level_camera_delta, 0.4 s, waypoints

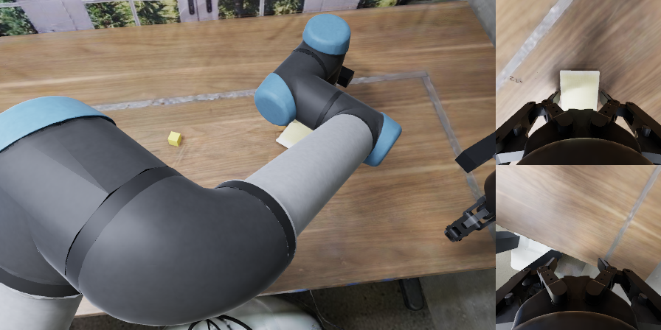R 373 611 227, 0 100 0, 86 0 51, 85. L 132 741 491, 0 100 0, 82 0 -57, 85. Camera 756, 1 88 48, 100 -1 0

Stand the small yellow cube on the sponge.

R500500500500500500501 L494462499500500500501
